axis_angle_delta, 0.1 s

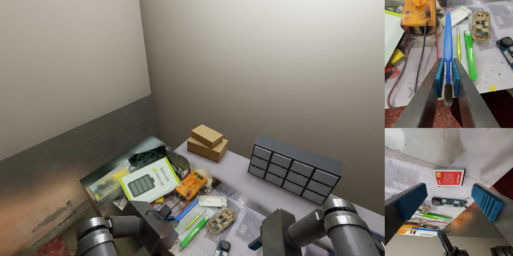R 271 -173 49, 8 32 -94, -96 28 1, 71. L 377 60 58, 47 -44 -77, -69 -73 -1, 12. Base. Camera 55 1 643, 83 0 -56, 0 -100 0

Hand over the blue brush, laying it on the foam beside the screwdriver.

right gripper: 7.1
left position: 0.0 0.0 0.0; rotation: 0.33 0.48 0.81 0.1; gripper: 0.0
